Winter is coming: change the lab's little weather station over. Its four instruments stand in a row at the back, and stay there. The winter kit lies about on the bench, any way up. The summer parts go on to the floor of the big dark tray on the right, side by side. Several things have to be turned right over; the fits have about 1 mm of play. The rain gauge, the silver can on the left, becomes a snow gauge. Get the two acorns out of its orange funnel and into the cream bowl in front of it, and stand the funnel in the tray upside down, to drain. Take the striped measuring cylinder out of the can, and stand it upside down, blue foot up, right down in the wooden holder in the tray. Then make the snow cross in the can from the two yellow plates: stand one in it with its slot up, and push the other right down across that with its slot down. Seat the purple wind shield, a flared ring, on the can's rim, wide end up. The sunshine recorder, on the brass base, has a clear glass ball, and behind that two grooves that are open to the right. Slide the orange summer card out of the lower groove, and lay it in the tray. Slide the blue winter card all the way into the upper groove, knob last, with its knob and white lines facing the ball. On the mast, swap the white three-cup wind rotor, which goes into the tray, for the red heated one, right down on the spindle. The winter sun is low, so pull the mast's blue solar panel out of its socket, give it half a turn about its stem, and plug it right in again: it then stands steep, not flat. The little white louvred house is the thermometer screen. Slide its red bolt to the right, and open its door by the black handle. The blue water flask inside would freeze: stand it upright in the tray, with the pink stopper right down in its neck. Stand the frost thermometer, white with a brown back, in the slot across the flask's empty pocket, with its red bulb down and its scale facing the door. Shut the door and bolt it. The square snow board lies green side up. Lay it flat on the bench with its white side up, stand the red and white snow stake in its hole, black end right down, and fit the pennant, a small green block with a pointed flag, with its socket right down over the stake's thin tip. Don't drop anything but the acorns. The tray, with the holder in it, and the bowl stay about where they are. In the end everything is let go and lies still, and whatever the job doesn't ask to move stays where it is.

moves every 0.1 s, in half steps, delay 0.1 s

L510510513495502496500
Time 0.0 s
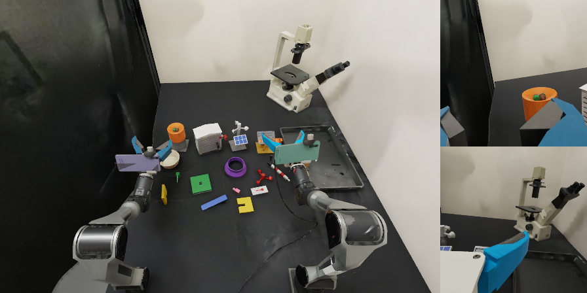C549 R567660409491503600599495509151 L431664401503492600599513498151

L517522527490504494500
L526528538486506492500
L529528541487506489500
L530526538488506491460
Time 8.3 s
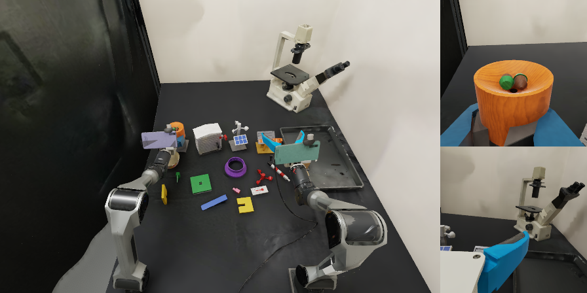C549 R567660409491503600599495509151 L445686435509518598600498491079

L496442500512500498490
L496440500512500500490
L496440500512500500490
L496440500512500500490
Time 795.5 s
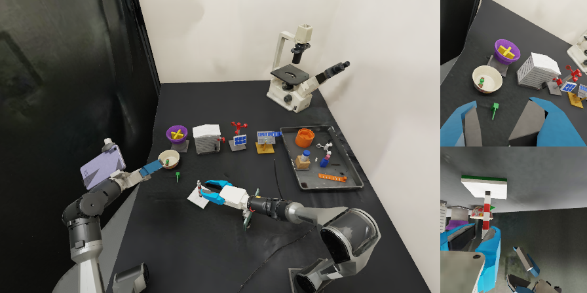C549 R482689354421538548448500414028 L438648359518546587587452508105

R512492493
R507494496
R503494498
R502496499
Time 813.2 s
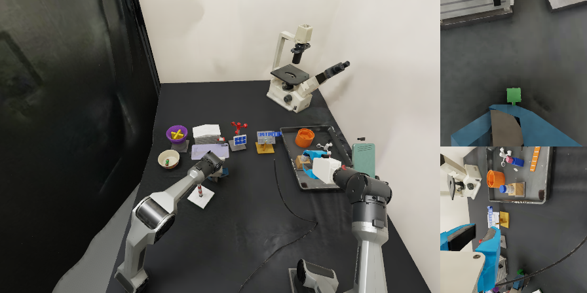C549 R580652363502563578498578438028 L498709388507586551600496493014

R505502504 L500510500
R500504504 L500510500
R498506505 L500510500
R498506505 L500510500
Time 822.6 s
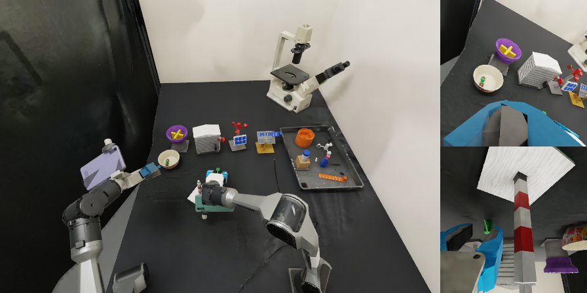C549 R498707383508572569401500512040 L437649359518547587587452508040

R498486505 L500496500
R498486505 L500496500
R498486505 L500496500
R498486505 L500496500
R498488505
R499490503
R498492501
R500494500
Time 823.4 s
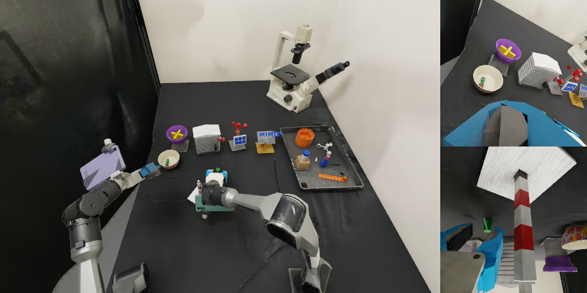C549 R498706383508571570401500511040 L437649359518547587587452508040

R500494500
R500494500
R500494500
R500494500
R500494500
R500494500
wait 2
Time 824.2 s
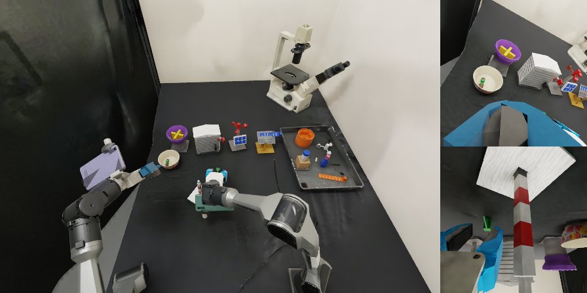C549 R498705384508571570401500511040 L437648359518546587588452508040

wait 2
R501512511501498497500
R503520521501496497500
R503524526
R505532525
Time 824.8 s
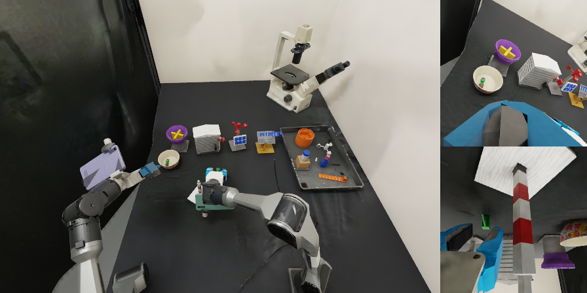C549 R497705385506570571400499510040 L437648359518546587588452508040

R504532520498498497500
R503528517
R500522516
R500520516
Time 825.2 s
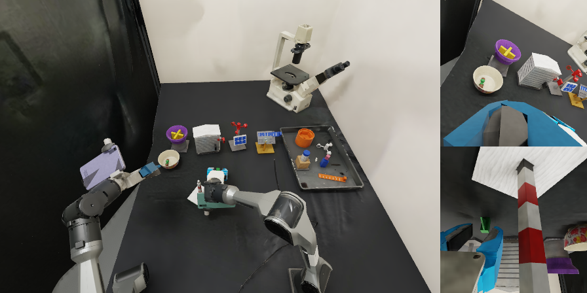C549 R498708388506570571400500509040 L437648359518546587588452508040

R500520516
R498518517
R499514514
R499510510
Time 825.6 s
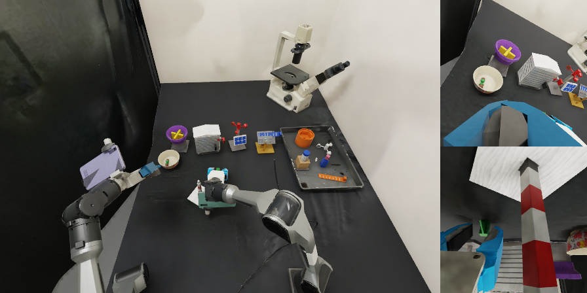C549 R498711390506571570400501508040 L437648359518546587588452508040

R497506506
R498506505
R498506505
R498506505
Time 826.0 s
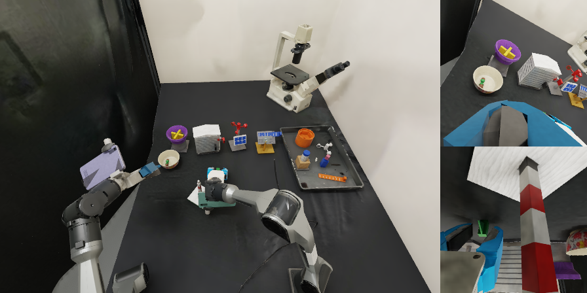C549 R498711390506571571400500508040 L437648359518546587588452508040

R498506505
R498506505
R499506503
R499504503
R499504503
R499504503
R497504504
R499504503
R499504503
hold
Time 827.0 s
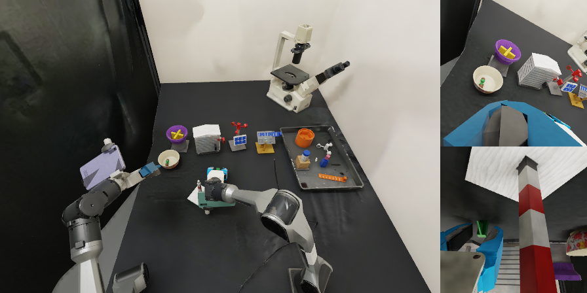C549 R498712391506571571400501508040 L437648359518546587588452508040

hold
hold
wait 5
R500498500501500502492
R502500499500500500492
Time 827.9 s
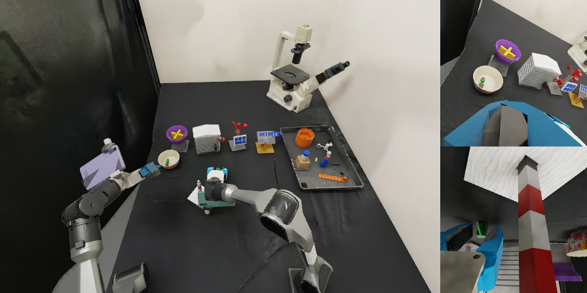C549 R498712391506571571400501508039 L437648359518546587588452508040

R502492499500500500485
R503484498500500500485
R501476497500500500485
R501468497499500503487
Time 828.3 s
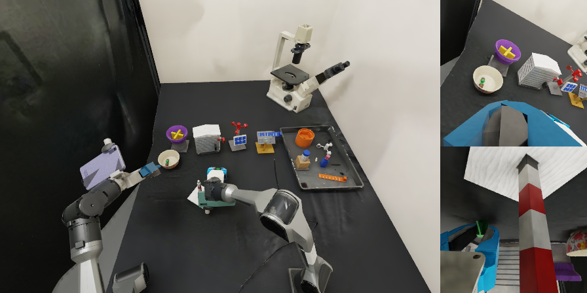C549 R497711391506570571400501507019 L437648359518546587588452508040

R503460498499500503489
R507456496500502500490
R508466498500502500494
R510478497500502500494
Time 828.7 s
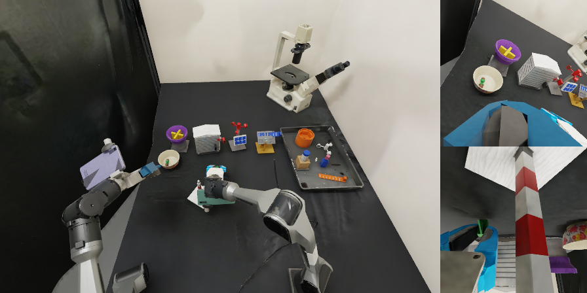C549 R497707392504571571400500506015 L437648359518546587588452508040

R506488494500502500494
R506490494
R507490496
R506490494
R506490494
R506490494
R506490494
R506490494
R506490494
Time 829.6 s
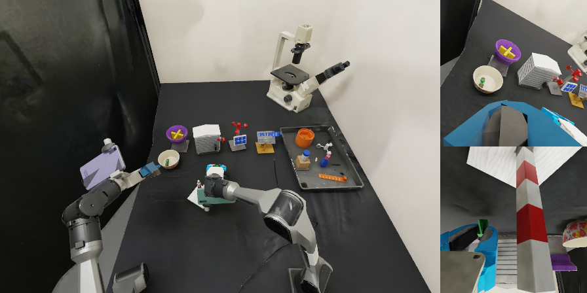C549 R497706392505570571400500507015 L437648359518546587588452508040

R504494495
R503498496
hold
hold
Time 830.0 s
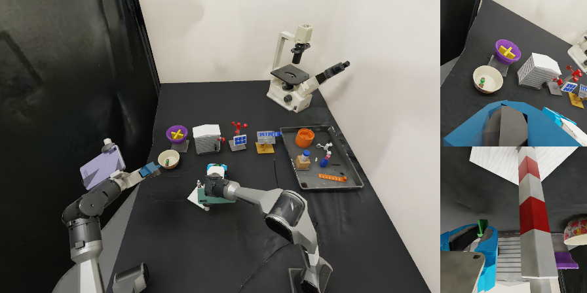C549 R498705391505570571400500508015 L437648359518546587588452508040

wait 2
R502482495499498498490
R501464490498496497490
R497452483493488495490
R492448477490480494490
R484452468485472494490
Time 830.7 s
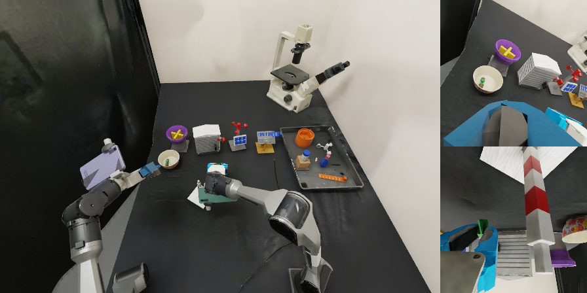C549 R498700389504572569400502504015 L437648359518546587588452508040

R481458462484468495490
R479462459484464495490
R474464457485460497490
R469462456488456500490
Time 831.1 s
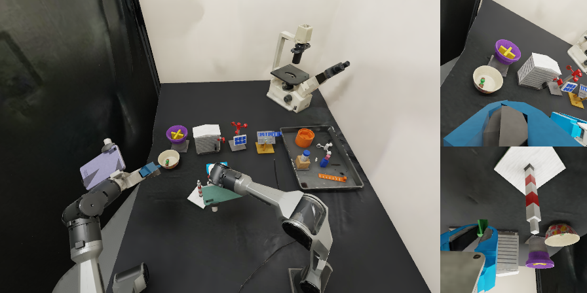C549 R495693382495579561401504486015 L437648359518546587588452508040

R466460455489456501490
R464460456493454504490
R464460456494454506490
R462458457498452508490
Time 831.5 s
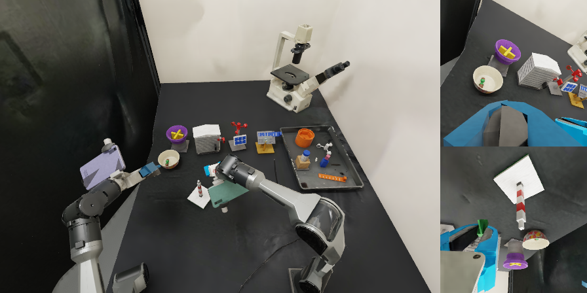C549 R491688375482582554407502464015 L437648359518546587588452508040

R462458457500452509490
R464460456504454511490
R463460459507454512490
R463456461512456514490
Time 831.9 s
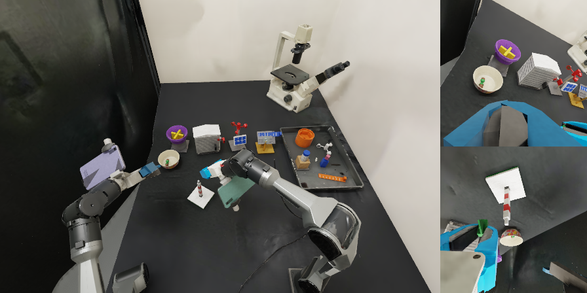C549 R485680366462582544422497438015 L437648359518546587588452508040

R461450467516458516490
R463454475519462517490
R467458482519466517490
R474474489517474514490
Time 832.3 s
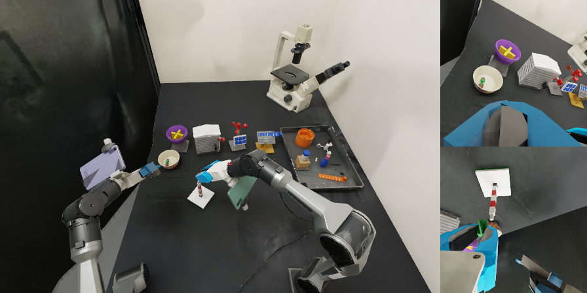C549 R480674359449577538437496422015 L437648359518546587588452508040

R479488496515482510490
R487500505509492509490
R491506512506498506490
R495506516505502504490
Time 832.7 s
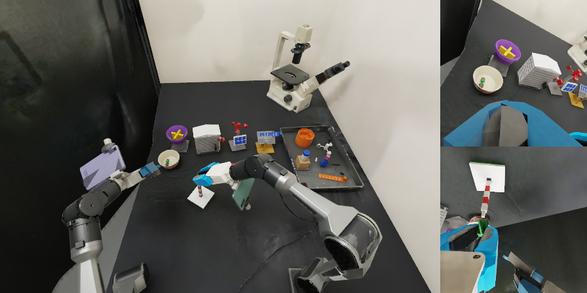C549 R477673355440572534450498414015 L437648359518546587588452508040

R495502516505502504490
R495506516
R495510516
R495506516
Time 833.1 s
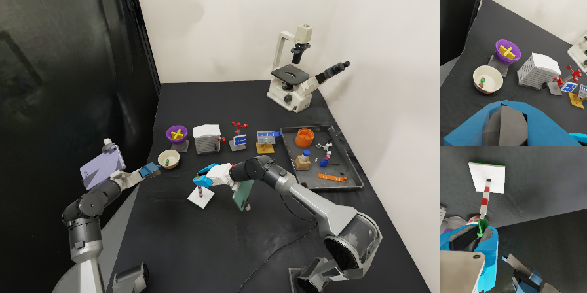C549 R477674355439572534451499413015 L437648359518546587588452508040

R498502517
R498500517
R498500517
R498500517
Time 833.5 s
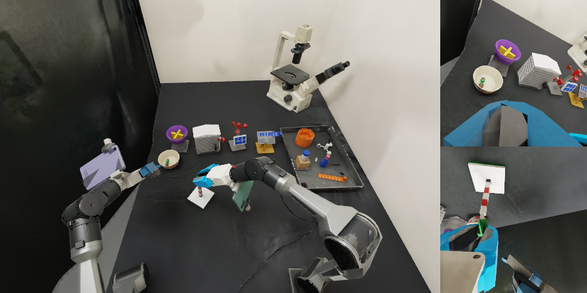C549 R477675355439571534451499413015 L437648359518546587588452508040

R498500517
R497500515
R498500513
R498502508
R498504505
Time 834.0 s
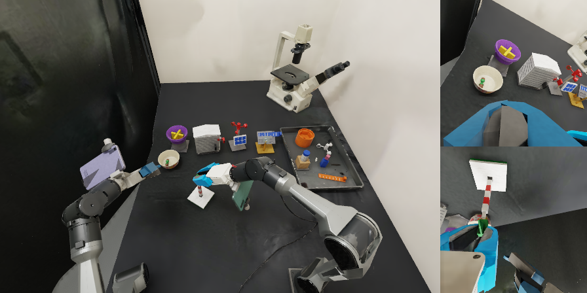C549 R476675357438570536450500414015 L437648359518546587588452508040

R498504505
R498504505
R498506505
R500504504
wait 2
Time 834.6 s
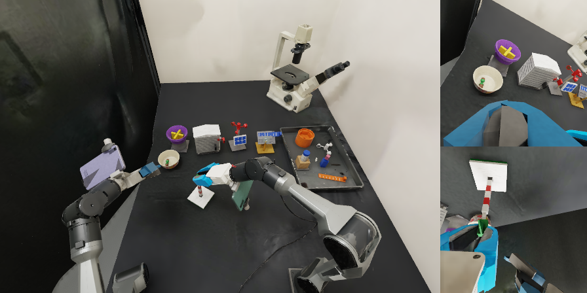C549 R476675357438570536449499414015 L437648359518546587588452508040

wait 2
R498504501499500498490
R498506501
R498506501
R497504499499500498490
R499504498
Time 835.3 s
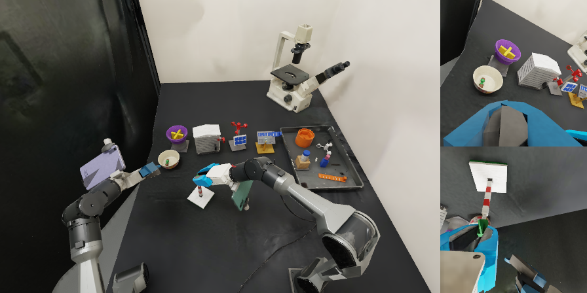C549 R476676357439571535449499414015 L437648359518546587588452508040

R499506498
R499508498
R499510498
R499512498
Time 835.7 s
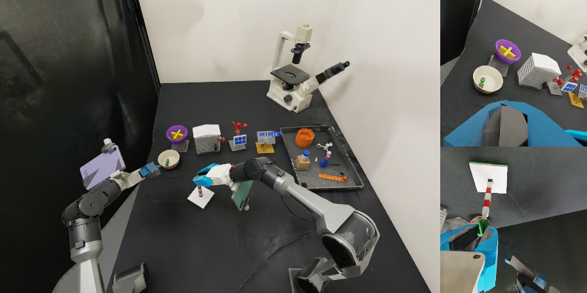C549 R476677357439571535449499414015 L437648359518546587588452508040

R496512497
R496508497
R496504497
R495500496
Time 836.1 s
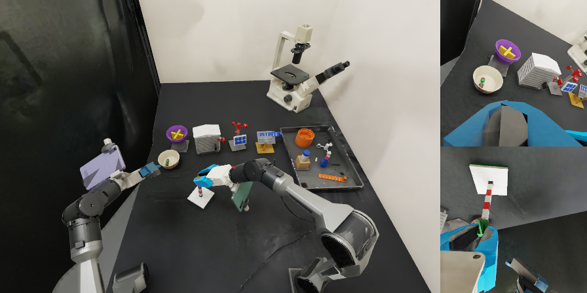C549 R477679358439571536449499414015 L437648359518546587588452508040

R495500496
R495500496
R495500496
R495500496
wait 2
R499504498
R499506498
R499510498
R498512497
R498512497
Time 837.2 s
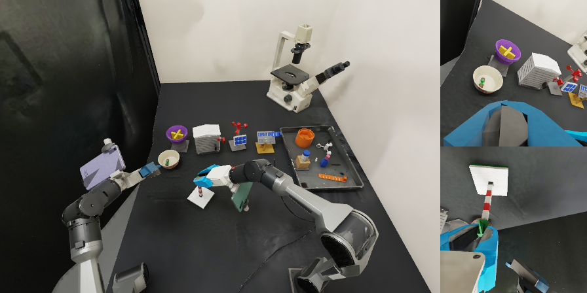C549 R477679358439571536448499414015 L437648359518546587588452508040

R498510497
R499508498
R498506497
R500506496
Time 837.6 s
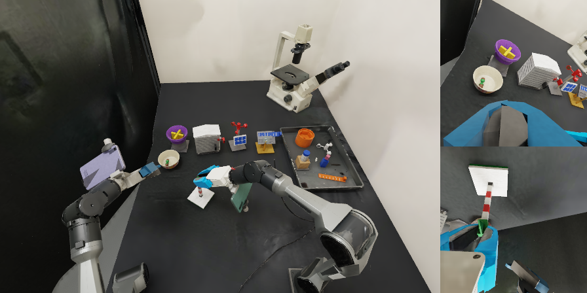C549 R476680358439571536448499414015 L437648359518546587588452508040

R500506496
R500506496
R500506496
R500506496
R500506496
R500506496
R500506496
R500506496
R501506497
R501506497
R503506498
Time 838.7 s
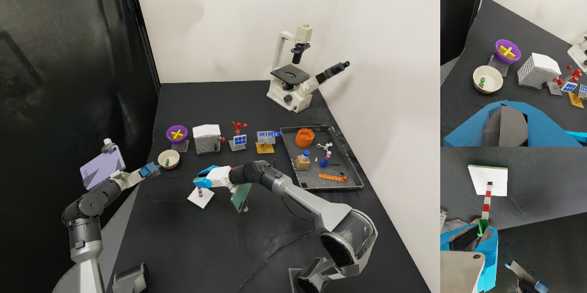C549 R476680358439570536449499414015 L437648359518546587588452508040

R503506498497500499519
R503506498497500499519
R510498494497502499513
R518486492
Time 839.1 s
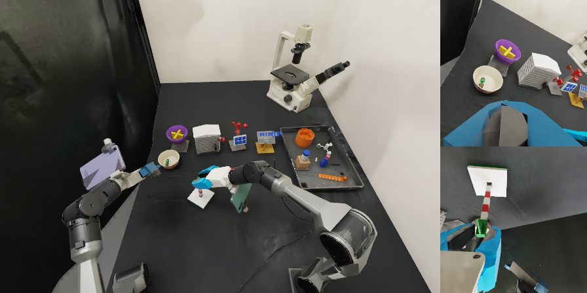C549 R476681357439571536449499414032 L437648359518546587588452508040

R524474486
R530464484
R535460485
R536464487
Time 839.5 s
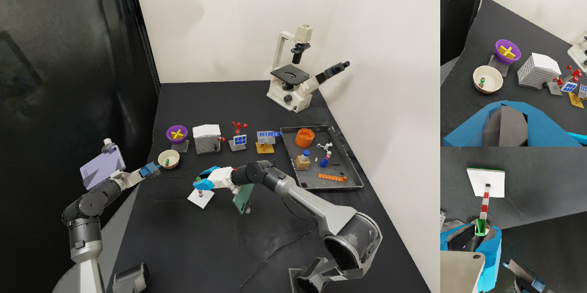C549 R478678355439571534449498414032 L437648359518546587588452508040

R529474491
R520484496
R516490500
R513492502
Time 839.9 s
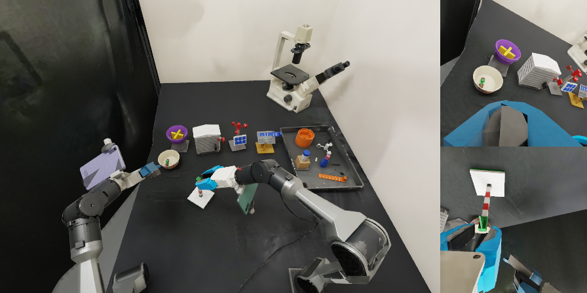C549 R480675353439571534449498414032 L437648359518546587588452508040

R513492502
R513492502
R513492502
R513490502
R513490502
R511490503
R511490503
R511490503
R511490503
R530478500505502497500
R544468496507500496500
R564466501514500492500
R578470505517498490500
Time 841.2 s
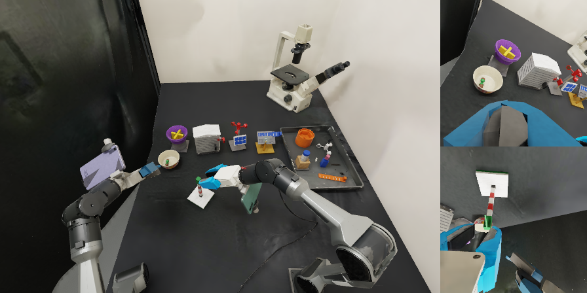C549 R485672353440571537448500414032 L437648359518546587588452508040

R577476507518496488500
R579480511520496487500
R582480512523496483500
R586482514524496482500
